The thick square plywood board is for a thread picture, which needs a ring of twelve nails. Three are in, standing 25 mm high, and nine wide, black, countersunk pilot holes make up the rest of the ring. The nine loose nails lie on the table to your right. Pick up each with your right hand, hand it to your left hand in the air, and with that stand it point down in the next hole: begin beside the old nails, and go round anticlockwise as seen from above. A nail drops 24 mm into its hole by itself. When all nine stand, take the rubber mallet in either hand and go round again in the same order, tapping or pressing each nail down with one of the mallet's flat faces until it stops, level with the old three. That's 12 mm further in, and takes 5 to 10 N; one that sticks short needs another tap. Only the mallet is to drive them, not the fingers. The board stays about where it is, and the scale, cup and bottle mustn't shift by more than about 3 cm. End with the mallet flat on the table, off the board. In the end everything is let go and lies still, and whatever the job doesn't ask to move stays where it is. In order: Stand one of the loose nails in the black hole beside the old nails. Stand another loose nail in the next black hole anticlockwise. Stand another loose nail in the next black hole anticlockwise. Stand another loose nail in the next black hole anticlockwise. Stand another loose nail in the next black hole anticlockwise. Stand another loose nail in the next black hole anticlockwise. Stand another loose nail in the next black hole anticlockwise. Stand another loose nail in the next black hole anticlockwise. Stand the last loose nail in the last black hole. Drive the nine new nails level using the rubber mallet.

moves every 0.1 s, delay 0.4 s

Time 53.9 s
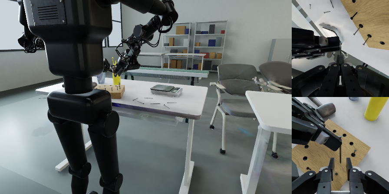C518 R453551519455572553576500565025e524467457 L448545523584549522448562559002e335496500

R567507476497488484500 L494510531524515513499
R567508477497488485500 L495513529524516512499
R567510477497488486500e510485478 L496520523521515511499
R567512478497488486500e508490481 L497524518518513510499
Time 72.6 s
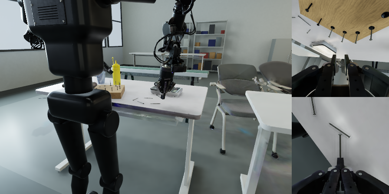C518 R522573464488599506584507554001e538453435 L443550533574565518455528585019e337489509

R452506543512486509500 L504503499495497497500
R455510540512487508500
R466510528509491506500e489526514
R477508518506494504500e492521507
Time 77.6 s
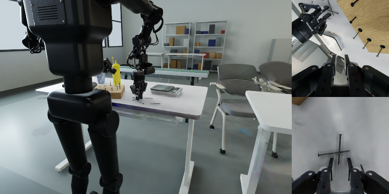C518 R489585496500600500562500579027e507466472 L450547523582556513448561560019e338496503

hold
R501500500500500500474
R500500500500500500474
R500500500500500500486
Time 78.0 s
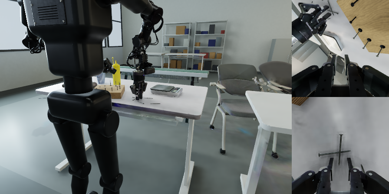C518 R489584496500600500562500579027e507466472 L450547523582556513448561560019e338496503

hold
hold
hold
hold
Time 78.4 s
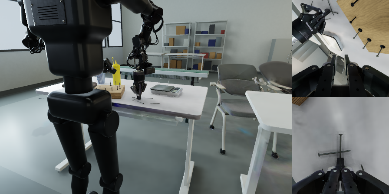C518 R489584496500600500562500579002e507466472 L450547523582556513448561560019e338496503

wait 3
R500496500
R500491500
R499476502501499501499
R497464504502498503499
R492463509505494507499
R487468512507491510499
R488484511506492508499e504486497
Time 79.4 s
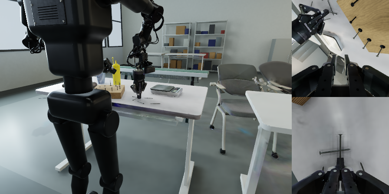C518 R489583496500600500561500579002e507465472 L450547523582556513448561560019e338496503

R491498509504494506499e500498500
R496503503501497503499
R499502500
hold
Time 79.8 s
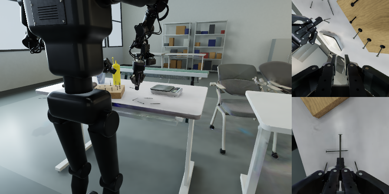C518 R485569499489599507554500584002e512453470 L450547523582556513448561560019e338496503

hold
R491499503504503504499
R483497507509506508499
R467493512517512518499
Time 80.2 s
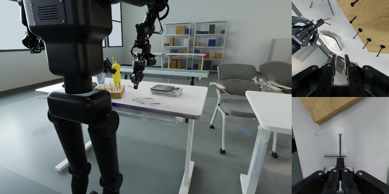C518 R484569501485598509550500586002e513453469 L450547523582556513448561560019e338496503

R456490517523516526499
R453487517522517530499
R454485519520516530499
R462483518513511520499
R471482516506506511499
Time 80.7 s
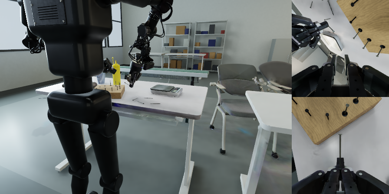C518 R474566507470590531561493579002e518456465 L450547523582556513448561560019e338496503

R478479515503502506499e498504501
R486483511e499498501
R493489507
R496492505
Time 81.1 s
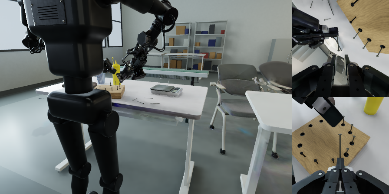C518 R459560514452567557575498566002e523468459 L450547523582556513448561560019e338496503

R497496502
R498498501
hold
hold
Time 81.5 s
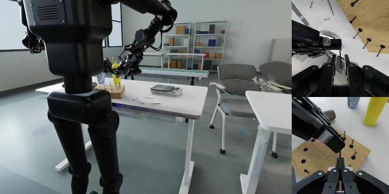C518 R453553519450563560577500564002e522468459 L450547523582556513448561560019e338496503

hold
L500500500500500500481
L500500500500500500481
L500500500500500500491
hold
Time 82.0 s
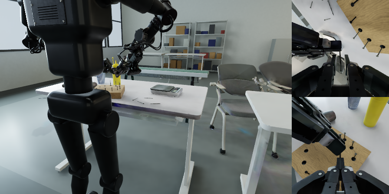C518 R452552519450563560577500564002e522468460 L450547523582556513448561560019e338496503

hold
hold
hold
hold
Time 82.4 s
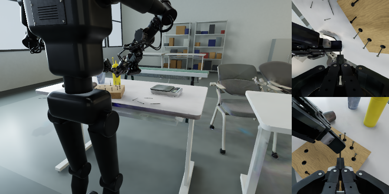C518 R452552519450563560577500564002e522468460 L450547523582556513448561560002e338496503

hold
hold
R500500500500500500525
R500500500500500500525
R500500500500500500518
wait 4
R503498496 L499499500
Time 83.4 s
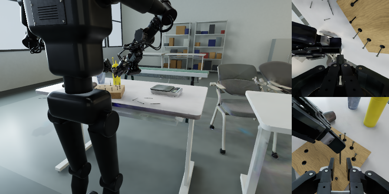C518 R452552519450563560576500564025e522468460 L450547523581557513448561560002e338496503

R507495493500500498500 L498499501501501501499
R523495482498497492500 L489499509507505504499
R535496472497493488500 L481499516513508506499
R548501466495490482500 L470501525519513510499
R554507462493488479500 L463504528523517512499
R556510462493487478500 L461509533525517513499
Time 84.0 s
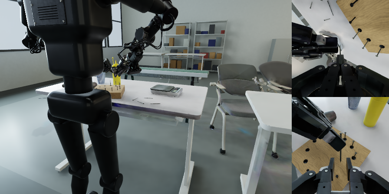C518 R454551517451564559576499565025e523465458 L449547524581557512449559562002e337495503

R556514462492486479500 L463515530524517513499
R555518462490484480500e504483491 L472522524520516511499
R554521463489483479500e501489496 L479527518516513510499
R553526465487481478500 L488528510510508506499
